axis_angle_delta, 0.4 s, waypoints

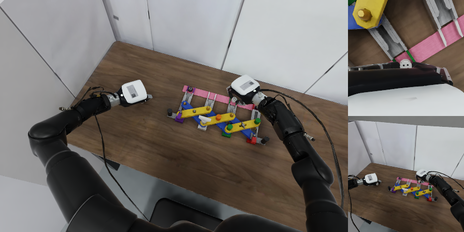R 586 -15 27, -4 10 -99, 54 84 7, 20, tips -45 138 167, -42 173 165, -39 122 101, -55 121 97, -76 122 92. L 459 381 13, 28 3 -96, 50 -86 12, 19, tips 28 138 174, 26 173 173, 27 120 107, 46 120 106, 67 124 106. Camera 56 99 807, 42 13 -90, 31 -95 0

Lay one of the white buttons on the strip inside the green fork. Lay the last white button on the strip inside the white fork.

right position: -0.2 0.0 -1.2; rotation: -0.56 0.21 0.81 0.8; gripper: 0.0; thumb: 0.0 0.0 0.0; index: 0.0 0.0 0.0
left position: 0.0 0.0 0.0; gripper: 0.5; thumb: 0.0 0.0 0.0
